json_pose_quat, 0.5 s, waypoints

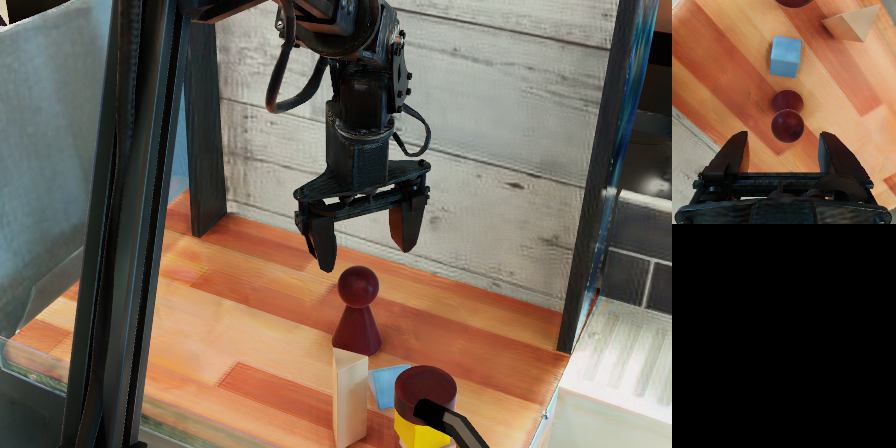R 370 86 96, 2 2 -100, -79 61 -1, 55. Camera -142 -185 513, 71 41 -57, 50 -87 0
{"arm": {"position": [0.370, 0.086, 0.096], "rotation": [0.013, -0.443, 0.896, 0.002], "gripper": 0.055}}

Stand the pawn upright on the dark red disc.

{"arm": {"position": [0.367, 0.088, 0.057], "rotation": [0.009, -0.450, 0.893, 0.005], "gripper": 0.056}}
